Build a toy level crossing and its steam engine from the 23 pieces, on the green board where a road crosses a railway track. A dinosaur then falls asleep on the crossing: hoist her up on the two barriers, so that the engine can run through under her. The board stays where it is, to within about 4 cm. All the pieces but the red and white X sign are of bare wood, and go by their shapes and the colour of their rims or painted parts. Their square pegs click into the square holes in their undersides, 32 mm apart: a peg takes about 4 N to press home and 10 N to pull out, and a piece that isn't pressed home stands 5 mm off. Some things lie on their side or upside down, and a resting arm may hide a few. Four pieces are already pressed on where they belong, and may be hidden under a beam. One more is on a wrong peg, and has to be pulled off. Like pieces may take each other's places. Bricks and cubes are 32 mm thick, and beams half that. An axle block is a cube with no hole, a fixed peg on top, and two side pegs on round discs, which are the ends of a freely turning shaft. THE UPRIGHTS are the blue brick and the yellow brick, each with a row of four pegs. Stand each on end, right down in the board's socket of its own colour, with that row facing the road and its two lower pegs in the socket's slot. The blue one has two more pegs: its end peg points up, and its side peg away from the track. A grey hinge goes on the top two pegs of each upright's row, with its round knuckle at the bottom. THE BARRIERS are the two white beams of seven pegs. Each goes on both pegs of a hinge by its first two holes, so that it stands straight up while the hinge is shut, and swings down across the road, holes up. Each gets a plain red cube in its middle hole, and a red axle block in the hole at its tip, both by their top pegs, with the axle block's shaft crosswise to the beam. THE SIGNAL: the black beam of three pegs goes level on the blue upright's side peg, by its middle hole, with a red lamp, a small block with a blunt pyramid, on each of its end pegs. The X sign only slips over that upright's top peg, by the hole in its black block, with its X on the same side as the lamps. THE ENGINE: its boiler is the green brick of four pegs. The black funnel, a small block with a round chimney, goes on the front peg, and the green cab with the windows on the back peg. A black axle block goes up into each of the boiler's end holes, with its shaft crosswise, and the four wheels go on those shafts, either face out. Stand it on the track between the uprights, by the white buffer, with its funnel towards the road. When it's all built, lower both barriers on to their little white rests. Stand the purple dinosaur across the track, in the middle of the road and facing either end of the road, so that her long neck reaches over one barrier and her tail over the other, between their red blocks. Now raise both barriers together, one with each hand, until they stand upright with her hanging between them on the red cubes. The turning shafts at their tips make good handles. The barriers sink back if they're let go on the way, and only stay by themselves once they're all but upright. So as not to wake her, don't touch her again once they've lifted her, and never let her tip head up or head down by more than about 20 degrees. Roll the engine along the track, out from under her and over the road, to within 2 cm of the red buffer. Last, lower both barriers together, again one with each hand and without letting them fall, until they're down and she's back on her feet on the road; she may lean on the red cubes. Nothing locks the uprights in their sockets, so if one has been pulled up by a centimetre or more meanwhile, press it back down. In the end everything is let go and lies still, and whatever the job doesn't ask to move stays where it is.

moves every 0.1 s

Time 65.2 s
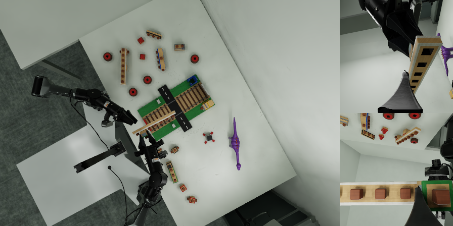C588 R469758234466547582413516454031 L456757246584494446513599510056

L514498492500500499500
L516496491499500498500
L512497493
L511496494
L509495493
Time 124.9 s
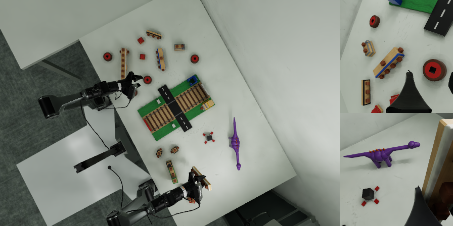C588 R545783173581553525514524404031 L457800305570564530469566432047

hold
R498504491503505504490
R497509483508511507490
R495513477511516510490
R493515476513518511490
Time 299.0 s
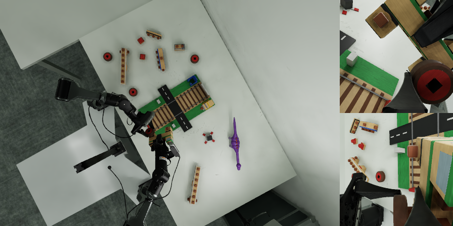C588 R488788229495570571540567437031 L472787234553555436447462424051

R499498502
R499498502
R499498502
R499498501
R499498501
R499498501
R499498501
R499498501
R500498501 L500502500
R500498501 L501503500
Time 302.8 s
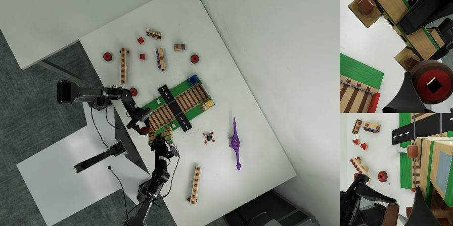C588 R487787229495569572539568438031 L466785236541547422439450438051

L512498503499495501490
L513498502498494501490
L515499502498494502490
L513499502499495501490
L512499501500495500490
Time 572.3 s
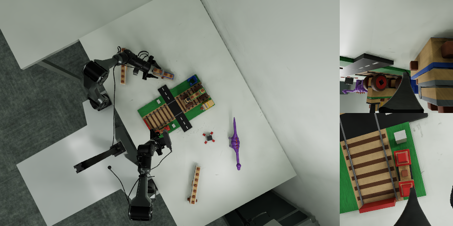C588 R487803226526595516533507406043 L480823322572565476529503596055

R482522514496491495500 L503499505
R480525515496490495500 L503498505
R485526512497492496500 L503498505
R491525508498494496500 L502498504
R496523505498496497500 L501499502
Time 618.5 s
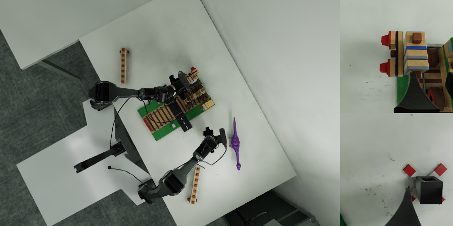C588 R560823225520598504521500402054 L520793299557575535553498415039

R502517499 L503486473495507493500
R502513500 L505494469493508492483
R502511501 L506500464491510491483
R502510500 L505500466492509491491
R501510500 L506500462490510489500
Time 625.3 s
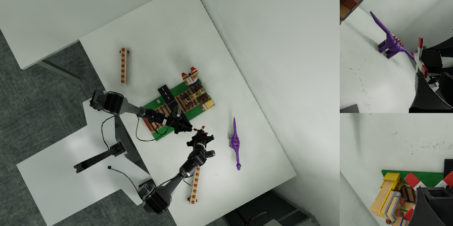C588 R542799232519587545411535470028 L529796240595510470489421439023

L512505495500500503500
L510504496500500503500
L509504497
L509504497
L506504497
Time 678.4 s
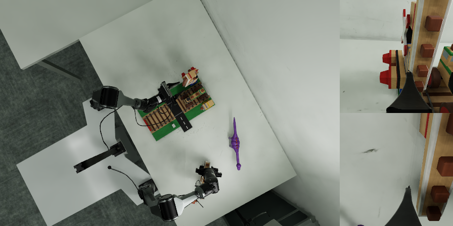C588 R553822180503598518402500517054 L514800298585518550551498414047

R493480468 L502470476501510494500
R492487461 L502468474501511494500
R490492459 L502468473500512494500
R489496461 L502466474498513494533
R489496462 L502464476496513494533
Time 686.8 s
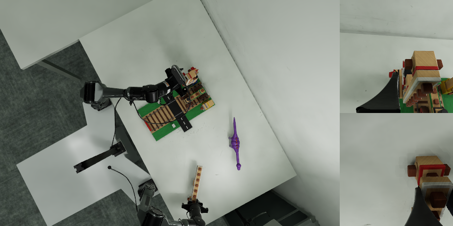C588 R534820133502598518402499518031 L518757303569558544555499416079

R498497498
R498497498
R498497498
R498497498
R499497498
R500497499
R501497499
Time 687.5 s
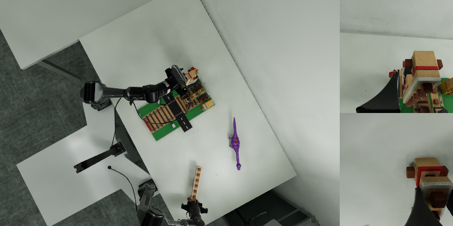C588 R533819133503598518402499517031 L518757303569558544555499416079

R501498500
R501498500
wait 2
R500498499
R498498499
R497498498
R497499498
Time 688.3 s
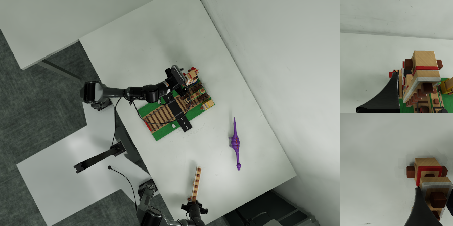C588 R533818132503598517401500517031 L518757303569558544555499416079

R497500498
R497501499
R498501500
R498501501
R498501501
R498501501
R498501500
hold
R499502500
R500503500
R500503500
R501503500
R501503500
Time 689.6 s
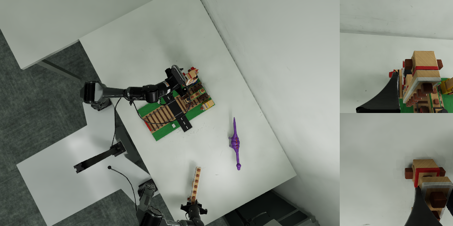C588 R533819132503598518402500517031 L518757303569558544555499416079

R501504500
R501504500
R502504500
R503504499
R503504499
R503504499
R503504499
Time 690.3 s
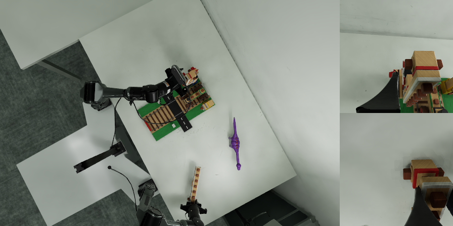C588 R532819132502598518401499517031 L518757303569558544555499416079

R502504500
R502503500
R502503500
R502504500
R501505500
R501505500
R501506500
R501506500
R501506500
R501506500
R501506500
R501506500
R501506500
R501506499
R501506500
R501506500
R501506500
R501506500
R501506500
R501506500
R501506500
R500503500
R500499500
R500496500499500501490
R500494501
R500494500
R501494499
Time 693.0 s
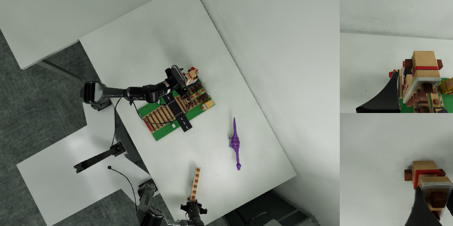C588 R533819132502598517401499517031 L518757303569558544555499416079

R501495500
R500495501
R500495501
R500495501
R500496501
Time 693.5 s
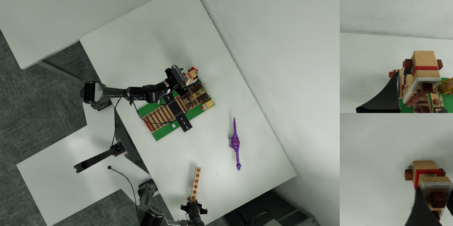C588 R533819131502599517401499517031 L518757303569558544555499416079

R500497501
R500497500
hold
hold
hold
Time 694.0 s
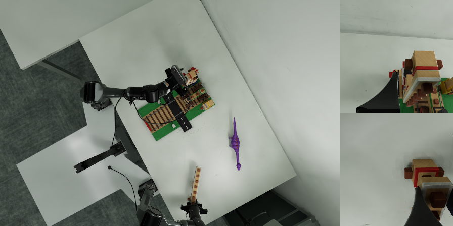C588 R533818132502599517401499517031 L518757303569558544555499416079

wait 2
R500501499502500497490
R501501498503500495490
R500502498504499493490
R500503499505500493490
R500503500504500493490
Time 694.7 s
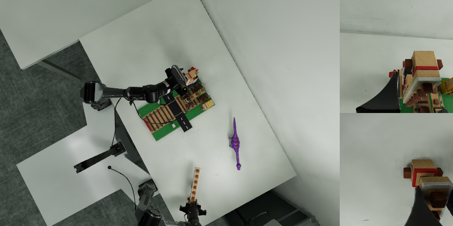C588 R532818131506598521401503516031 L518757303569558544555499416079

R501502500504501493490
R501502500504501493490
R501502499504501493490
R501502499504501494490
R501502499504501494490
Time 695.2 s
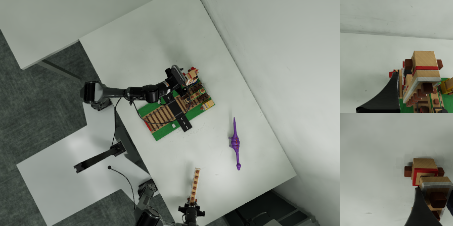C588 R531818131513596526402509516031 L518757303569558544555499416079

R501502499503501494490
R500502500503501495490
R501502500503501495490
R501502499503501495490
R501502499502501495490
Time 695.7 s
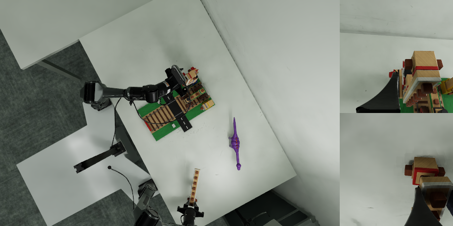C588 R531818131518594530402514516031 L518757303569558544555499416079

R501502499502501496490
R501502499501501497490
R501502499
R501502500
R501502500
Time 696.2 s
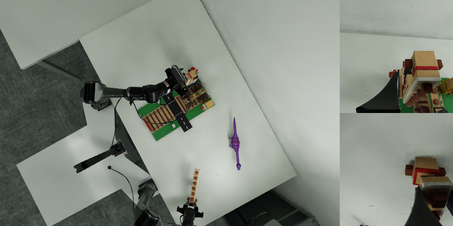C588 R531818131521593531403516517031 L518757303569558544555499416079

R502504501
R502506501
R501506502
R501507502
R500506502
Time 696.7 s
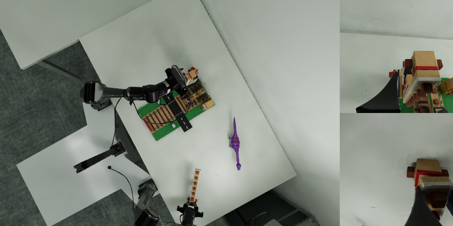C588 R532819131523593530403518518031 L518757303569558544555499416079

R500505502
R501504502
R503503503
R503503503
R504503503
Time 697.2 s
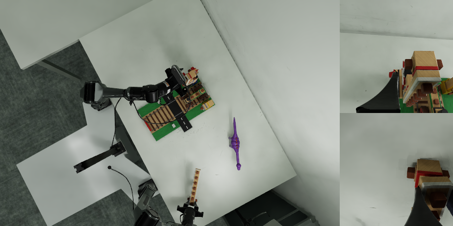C588 R532820131523593530403518518031 L518757303569558544555499416079

R505503504
R505503504
R504503503
R503503502
R502503502500500503490
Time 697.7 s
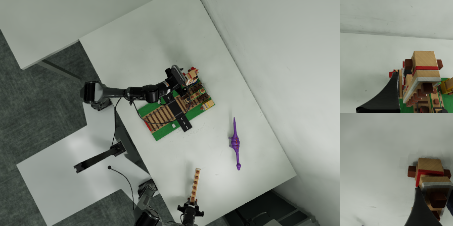C588 R533820131523593530403518517031 L518757303569558544555499416079

R502503503500500504490
R501504503499500505490
R500503500497500505490
R499502499496499505490
R499502499496499506490
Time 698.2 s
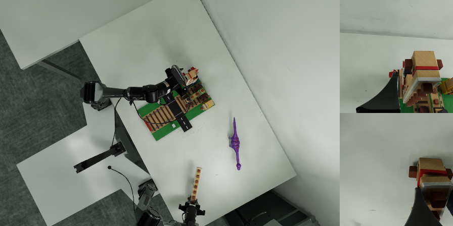C588 R533820132518594528403514518031 L518757303569558544555499416079

R499501499497499506490
R499501498497500506490
R498501499497500506490
R498501500497499506490
R498501500497499506490
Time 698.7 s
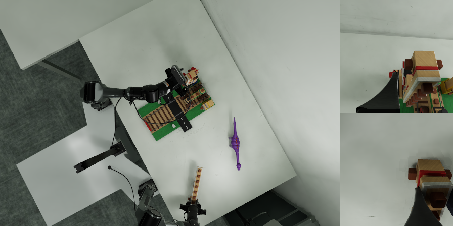C588 R534821132513596524402509518031 L518757303569558544555499416079

R497501500496499507490
R497501499496499507490
R497502499496499507490
R497502499496499507490
R497502500496499508490
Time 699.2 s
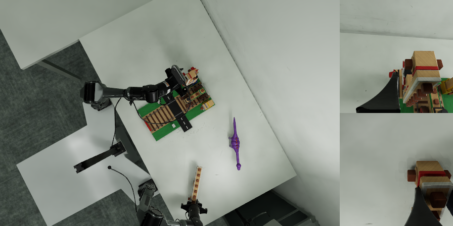C588 R534821132507598519402503517031 L518757303569558544555499416079

R497501499497499506490
R497501499498499504490
R496501499499499503490
R497501499
R497501499
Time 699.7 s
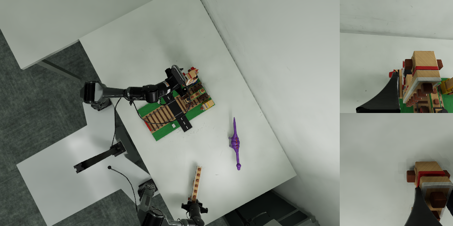C588 R534821132504598517401501517031 L518757303569558544555499416079

R497501499
R497501499
R497501500
R498501500
R498501500
R498501500
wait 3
R499503500
R498505500
R498507499
R497508499
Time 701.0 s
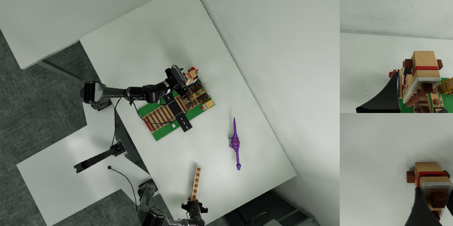C588 R534821132502599517401500516031 L518757303569558544555499416079

R496510499500500501490
R496510499
R497509499
R497507499
R497507499
R497507499
R497507499
R497507499
R497506500
R496506500
R496506500
R496506500
R497506500
R497506500
R496506500
R496506500
R496506500
R497500500
R497494500501500501490
R499489500
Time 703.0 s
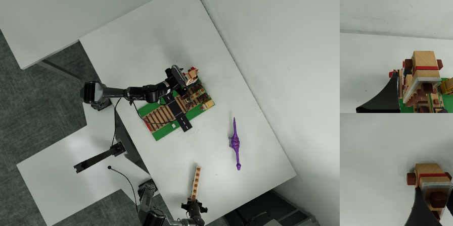C588 R533822132501599517401499517031 L518757303569558544555499416079

R500484500501500499490
R502485500
R506487498499501496490
R508489498499501496490
R508489498499501496490
R508490498499501496490
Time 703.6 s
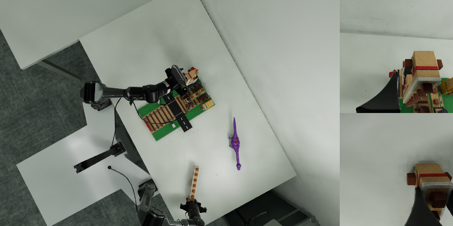C588 R531821132499598518401496516031 L518757303569558544555499416079

R508490498499501496490
R506492499499501496490
R504495500
R502497500
hold
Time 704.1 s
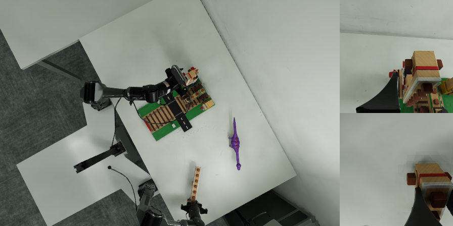C588 R533819132502599517401499516031 L518757303569558544555499416079

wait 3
R501505500
R501510500
R501513500
R500515501
R499512501
R499509501
R499506501501499500524
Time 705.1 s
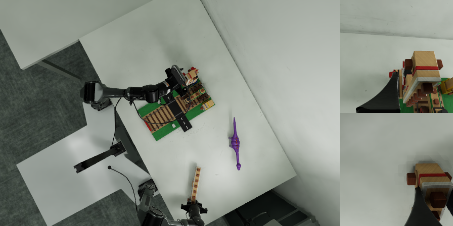C588 R533821131502599516401500517033 L518757303569558544555499416079

R499506502501499500524
R498506501501499500520
R498506501
R498505501
R499503500
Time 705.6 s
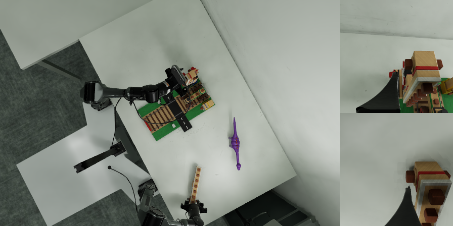C588 R533822132503599517401500516054 L518757303569558544555499416079

R500502500
R500491504
R500480507
R504477520
R506477533
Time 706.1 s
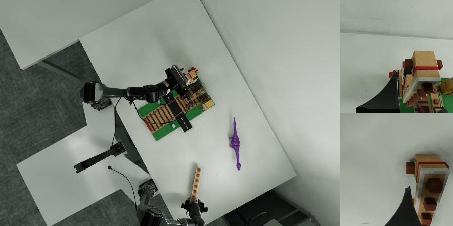C588 R534819135503598517401500516054 L518757303569558544555499416079

R504485527
R504489528501501500500
R505491531
R507491537
R507492539
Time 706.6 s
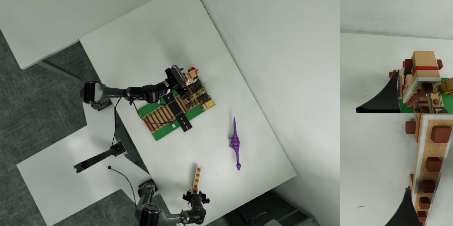C588 R535816148502598518401499515054 L518757303569558544555499416079

R508493537
R509494536
R509494535
R509496532
R507497522
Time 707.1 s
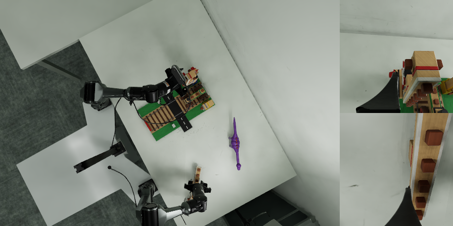C588 R537815162502598518401499516054 L518757303569558544555499416079

R506497519
R506497517
R506497517
R506497514
R505497511
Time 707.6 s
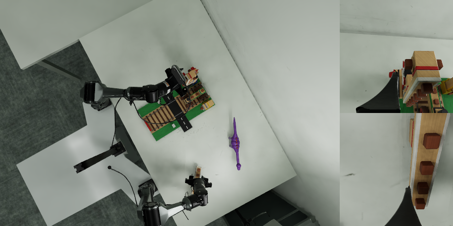C588 R538815169501598518401498517054 L518757303569558544555499416079

R505497509
R505498509
R505498509
R505498509
R504497507
